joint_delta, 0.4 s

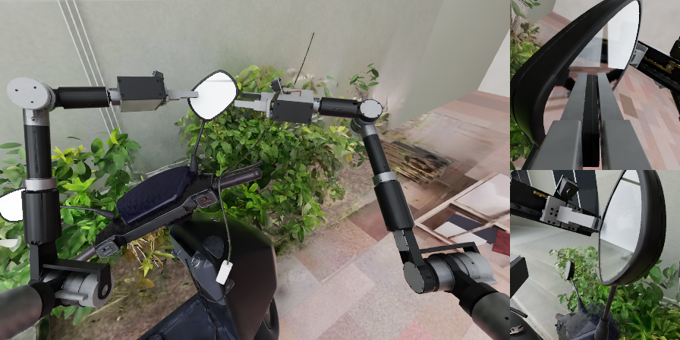R joints 159 -94 -97 -55 86 72 -48, 722 25 1313, 19 98 3, 98 -18 -12, 81. L joints -139 -95 95 -103 -54 81 -5, 735 154 1320, 49 -86 -14, -74 -49 46, 0. Torso joints 553. Base. Camera 140 1 1518, 81 0 -58, 0 -100 0

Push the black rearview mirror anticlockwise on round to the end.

R497510514501508525496501 L488502530523534473471500 B500500500
